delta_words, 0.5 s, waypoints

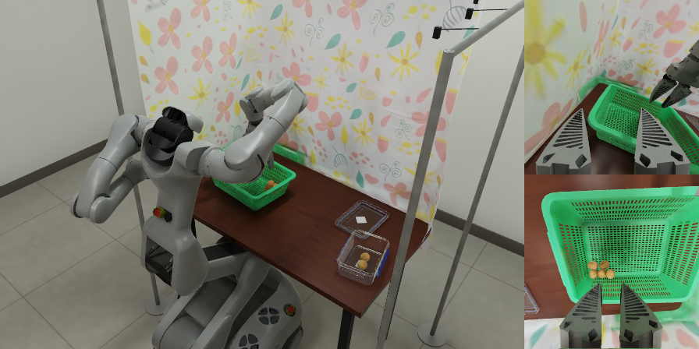R 21 1103 1691, 18 97 17, -68 0 74, 45. L -223 1088 1691, 59 38 71, 81 -30 -50, 119. Camera 1237, 0 56 83, 100 0 0

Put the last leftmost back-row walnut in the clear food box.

R right 4 down 80 away 16 tipnear 1 open 2 L close 1
